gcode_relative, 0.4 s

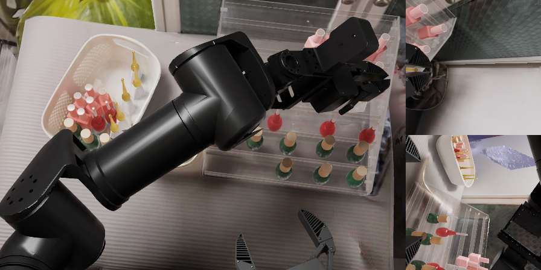R 335 -68 147, 88 42 -23, 43 -90 0, 94. L 553 -235 193, 29 -79 -54, -94 -34 0, 6. Camera 150 18 1026, 33 2 -94, 7 -100 0

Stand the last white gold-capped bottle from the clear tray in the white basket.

T1 G91 G1 X0.0 Y0.0 Z0.0 A0.0 B0.0 C0.0 S94.2
T2 G91 G1 X-0.5 Y-0.7 Z1.4 A0.0 B0.0 C0.0 S0.0
